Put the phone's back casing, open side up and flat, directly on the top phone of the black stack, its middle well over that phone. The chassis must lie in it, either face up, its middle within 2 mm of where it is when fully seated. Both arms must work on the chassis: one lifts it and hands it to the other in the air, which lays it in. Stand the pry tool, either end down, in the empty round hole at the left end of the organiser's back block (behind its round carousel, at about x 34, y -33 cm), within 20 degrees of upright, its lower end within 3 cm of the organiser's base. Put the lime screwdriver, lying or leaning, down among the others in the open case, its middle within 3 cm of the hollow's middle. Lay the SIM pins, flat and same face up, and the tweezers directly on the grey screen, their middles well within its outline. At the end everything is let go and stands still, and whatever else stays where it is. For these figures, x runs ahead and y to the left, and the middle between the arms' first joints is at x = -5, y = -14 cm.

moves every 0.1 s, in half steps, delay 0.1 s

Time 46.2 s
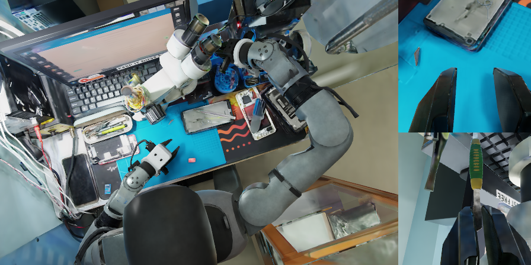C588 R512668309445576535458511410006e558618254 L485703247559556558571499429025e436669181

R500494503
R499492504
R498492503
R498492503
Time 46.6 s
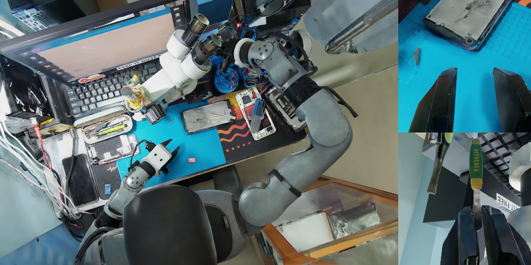C588 R512668309446576535458512410006e558618254 L485703247559556558571499429025e436669181

R499494502
R499496502
hold
hold
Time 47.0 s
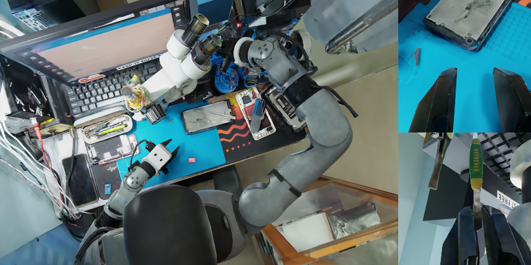C588 R512668309445576535459512410006e558617254 L485703247559556558571499429025e436669181

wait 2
R500502500
R500508500501500498495
R499514502502500497495
R496526499502498494495
R493534500499494492495
R492540501497494490495e476500517
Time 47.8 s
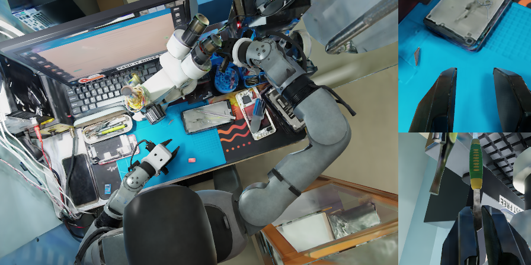C588 R511671309447577536460515409006e556618255 L485703247559556558571499429025e436669181

R497540505497494490495e472498519
R501542506496498492495
R502544504495498494495
R499530504496498495495
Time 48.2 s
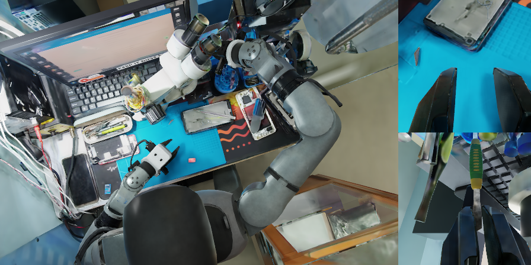C588 R509678310450581532465516408006e552619258 L485703247559556558571499429025e436669181

R502520504
R503512502
R503508500e490494503
R503506500e490492503
